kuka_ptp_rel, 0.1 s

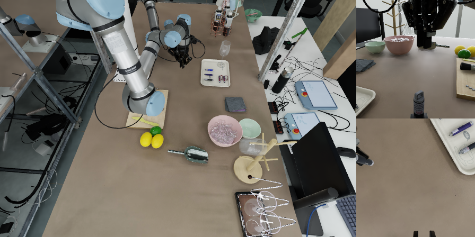R joints 32 -55 114 -109 113 8, 384 -138 189, 0 -1 -100, 85 -52 0, 18. L joints -17 -115 -80 -187 -86 -12, 349 22 125, 30 -89 -35, -95 -32 0, 12. Camera 417 -1132 1011, -3 57 -82, 100 6 0

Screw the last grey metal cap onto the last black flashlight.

R: PTP_REL {A1 1.44, A2 -3.36, A3 1.88, A4 0.93, A5 0.90, A6 -1.26}
R: GRIP(17.7)
L: GRIP(0.0)
